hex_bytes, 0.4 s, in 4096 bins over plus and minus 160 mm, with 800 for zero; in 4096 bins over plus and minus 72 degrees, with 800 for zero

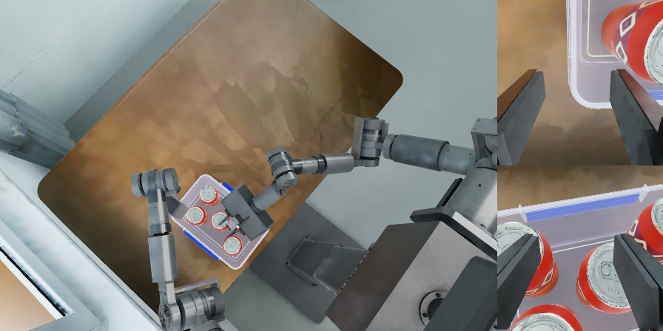R -73 1137 27, -57 72 -39, -61 -6 79, 38. L -248 1157 109, 8 100 -6, 79 -10 -61, 33. Camera 1316, 0 98 20, 100 0 0

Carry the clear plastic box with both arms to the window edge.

6594616438CC9047169A28037EE83B8017FC7F998B
